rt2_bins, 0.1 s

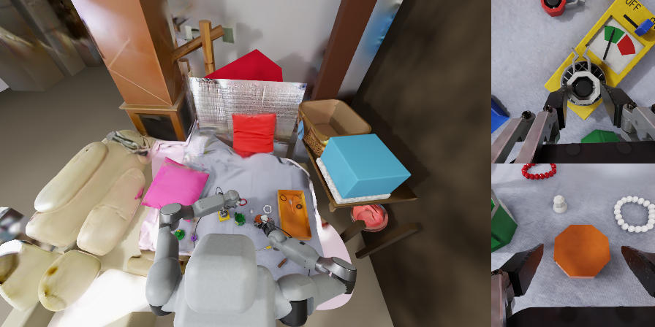R 506 -151 45, 67 23 -71, 33 -94 0, 87. L 535 117 64, 11 22 -97, 90 -44 0, 36. Camera -60 -49 1330, 65 2 -76, 5 -100 2

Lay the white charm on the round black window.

0 128 128 128 128 128 128 33 128 128 128 128 128 128 106
